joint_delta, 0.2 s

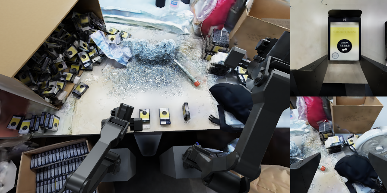R joints -30 72 90 -54 1 1, 298 -357 345, 69 -42 -59, -52 -86 0, 85. L joints -23 55 23 -36 -9 -22, 189 127 18, 39 0 -92, 0 -100 0, 53. Camera -15 33 770, 42 -2 -91, -4 -100 1

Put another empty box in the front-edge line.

L499499497501499499513
